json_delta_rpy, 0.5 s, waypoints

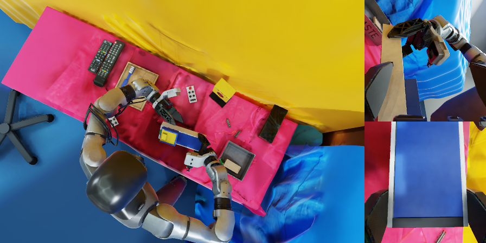R 270 -85 93, 29 71 -64, 71 28 64, 66. L 277 23 165, -16 -99 5, -38 11 92, 81. Camera 184 -74 1131, 11 8 -99, 62 -78 0

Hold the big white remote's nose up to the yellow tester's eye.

{"right": {"position": {"x": 5.7, "y": -1.8, "z": 38.3}, "rotation": {"roll": 5.6, "pitch": -27.9, "yaw": 6.4}, "grip": 0.31}, "left": {"position": {"x": 0.0, "y": -0.1, "z": 0.0}, "grip": 1.00}}
